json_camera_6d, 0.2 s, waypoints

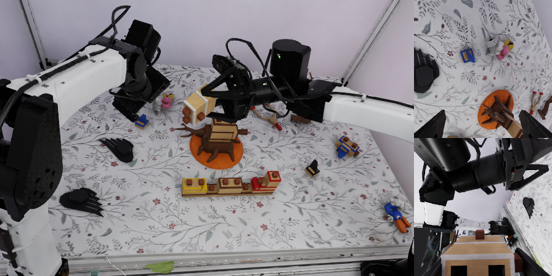R -3 -75 600, -96 21 -18, -7 43 90, 74. L -154 -93 738, 0 19 98, 66 -74 14, 85. Camera 699, 15 -62 -77
{"right": {"position": [-0.003, -0.075, 0.600], "rotation": [-0.264, -0.877, 0.402, -0.070, 0.433, 0.899], "gripper": 0.074}, "left": {"position": [-0.154, -0.093, 0.738], "rotation": [-0.753, -0.647, 0.120, 0.658, -0.740, 0.142], "gripper": 0.085}}

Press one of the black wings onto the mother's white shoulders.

{"right": {"position": [-0.003, -0.075, 0.600], "rotation": [-0.265, -0.876, 0.402, -0.070, 0.433, 0.899], "gripper": 0.061}, "left": {"position": [-0.197, -0.029, 0.765], "rotation": [-0.689, -0.713, 0.129, 0.689, -0.590, 0.421], "gripper": 0.085}}
